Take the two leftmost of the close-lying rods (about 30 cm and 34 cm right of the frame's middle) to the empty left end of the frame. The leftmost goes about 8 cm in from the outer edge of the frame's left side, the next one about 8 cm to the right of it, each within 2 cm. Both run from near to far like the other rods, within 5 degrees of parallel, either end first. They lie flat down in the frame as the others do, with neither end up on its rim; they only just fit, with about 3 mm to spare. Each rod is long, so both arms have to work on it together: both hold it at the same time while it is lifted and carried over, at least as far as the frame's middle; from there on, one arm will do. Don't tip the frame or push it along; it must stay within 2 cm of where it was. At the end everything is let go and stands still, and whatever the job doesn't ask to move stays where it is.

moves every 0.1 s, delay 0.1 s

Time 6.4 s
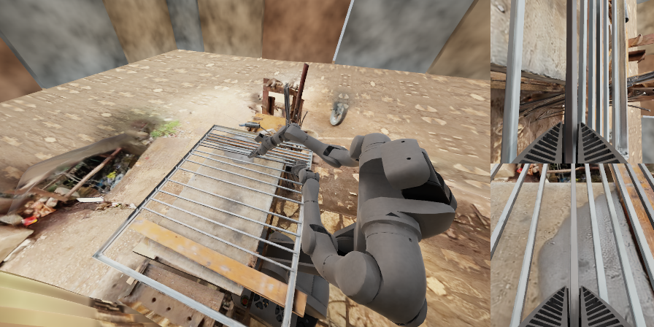C544 R500718490437574524535500594011e609661413 L579714465507555583516417553014e549658311

hold
L500500500500500500486
L500500500500500500486
L500501500500500500488
L500501499500500500488
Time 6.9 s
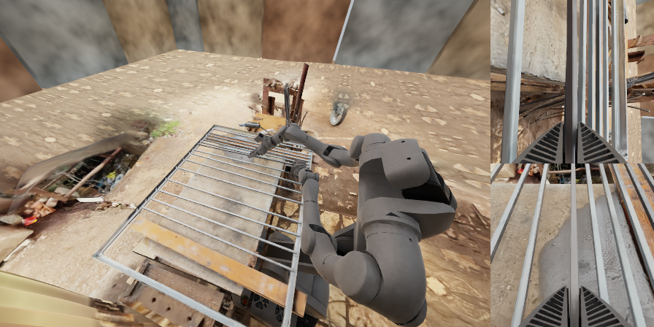C544 R499718490437574524535499594011e609661413 L579714465507555583516417553013e549658311

L500500499500500500488
L501500500
hold
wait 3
R501491498501500501490 L502492497
R501481495501500503490 L504483494500500501490
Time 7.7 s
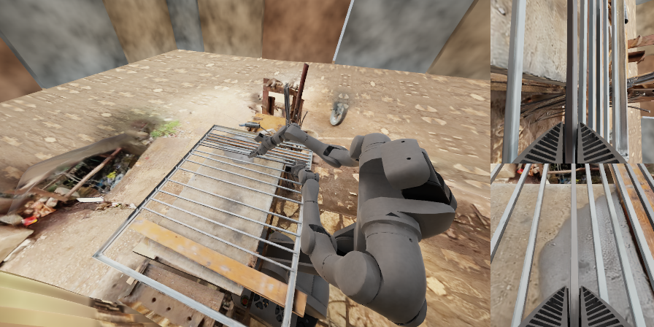C544 R500716490437573524535499594011e609662412 L579712465507555583516417553013e548660309

R495482478501500504490 L497486477501500503490
R488486461501500503490 L491493462501501503490
R479494440 L483500444
R475499430 L478502433
R472502424 L476505428
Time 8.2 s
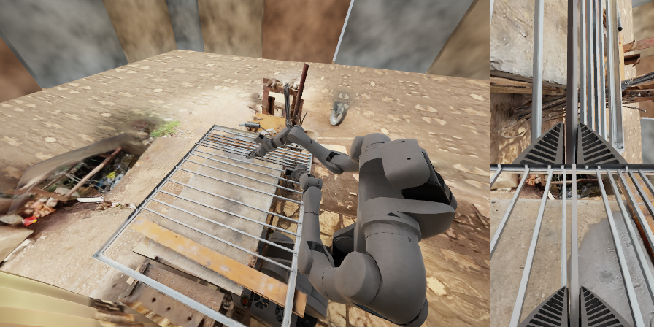C544 R493710471434570526535498594011e609667403 L573707445505554584518417553013e543667291

R473501426 L476504428e491514424
R472500426e492509475 L475504428e495507423
R474501426 L477505426
R475501427 L477505426
R474500427 L476505427
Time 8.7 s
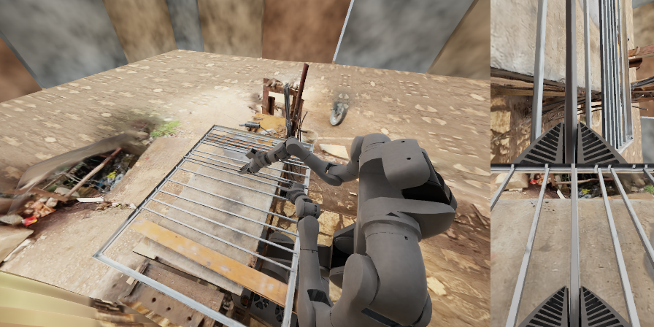C544 R481710436434571526535499594011e603672387 L560707411506554584518417552013e537668255

R474499429 L476505429e493471426
R474499431 L476504431e495463429
R477499438 L480505438
R480500444 L482505444
R483501452 L485502448499500501532
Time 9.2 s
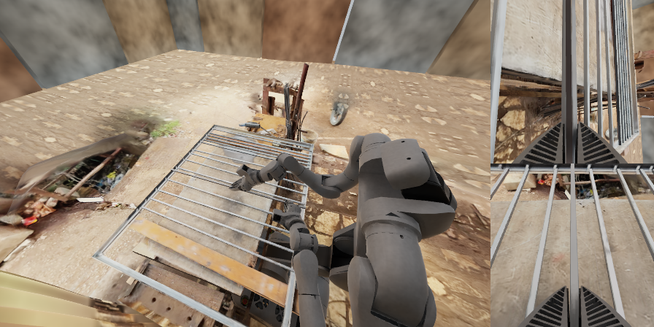C544 R470710405434570526535499594011e596674371 L550707380506554584518416552013e532651224

R484500457 L485500450499500501532
R487500466 L487492452500499503526
R488499471499500501490 L489486454501499505505
R484499462496500502490 L481477465507495515500
R479500450494500502490 L470471474513492525500e515473483
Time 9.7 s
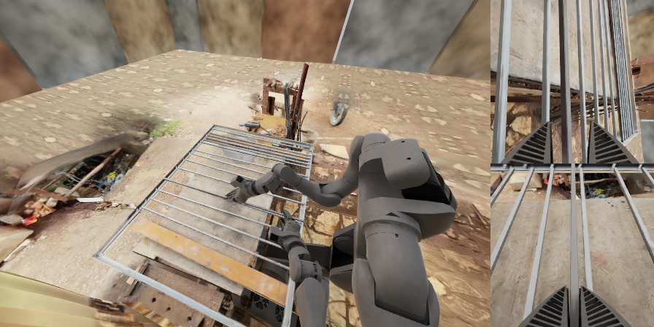C544 R464710387433570524535501594011e592672359 L539700360496549587527416548043e528627208

R474500437493499503490 L468470473513489526500e523489486
R472498432492500504490 L473478466509487523500
R471498429492500504490e493487466 L471481464505486521500
R471499429492500504490 L471484462503486518500
R471499425491499505490 L474492460499487514500
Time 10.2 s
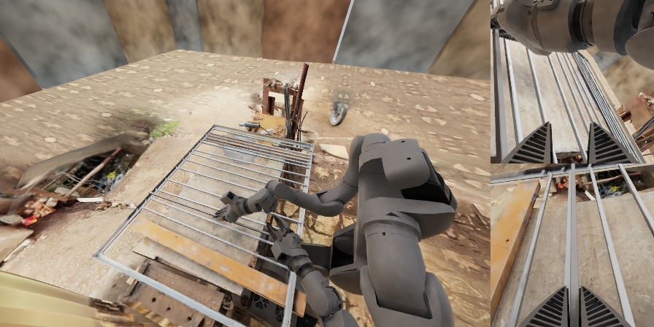C544 R451710355429569516535515592011e589667346 L521686345460525588552427545043e537622203

R471499427492499505490 L477498460497487511500
R470498430492500505490 L482504460495489508500e519495491
R470497428492500505490 L485508460494490505500e520493491
R470497428492500505490 L498520461493492500500
R471496428492499505490 L499522464494493500500
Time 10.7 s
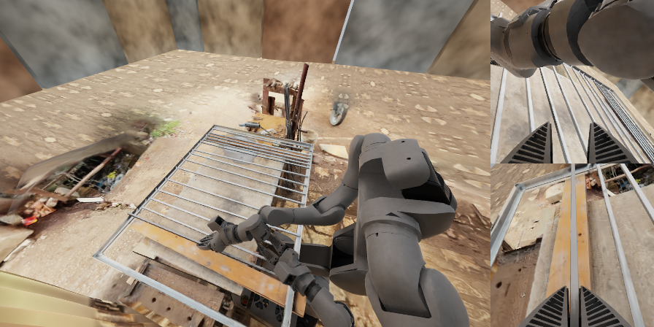C544 R437712321424565507534531589011e583661336 L511689325440526576550439561043e543620200

R475495438494499504490 L499519473497496501500
R477495448495499504490 L500518480498498500500
R481495468498500504490 L501514487e515499495
R486495480499500503490 L502510492e517498495
R492495490 L507510495
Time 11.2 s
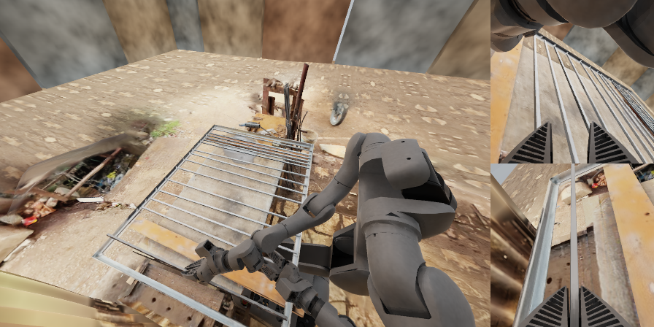C544 R428712298421561501532540586011e574656336 L510697315437528572548441565043e548620198

R496495496 L504504499
R498496497 L502500502
R500498496 L502500502
R500498496 L502499502
R500498495 L502499502
R500498497 L502499502
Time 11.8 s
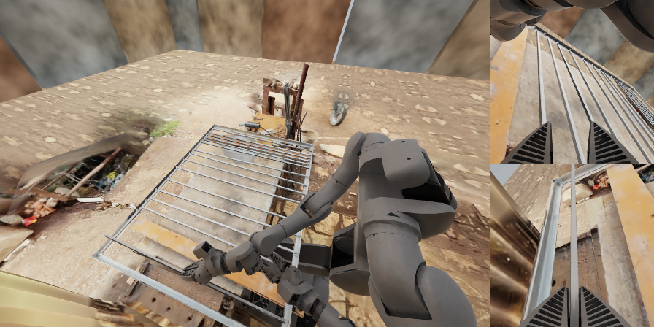C544 R427711298420561501531540586011e572655336 L511698314437529572547441565043e550620197

R500498498 L501499501
R500499498
hold
hold
hold
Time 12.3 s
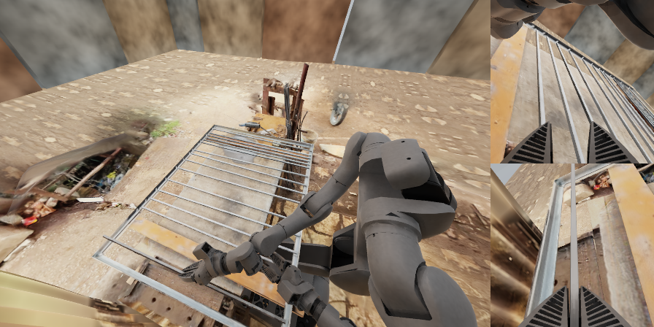C544 R427711297420560500531540586011e573655336 L511698315437529572548441565043e550620197

hold
R502505500
R503510499
R507512499
R510510499
R509506499e504508508
R507504500e502507509
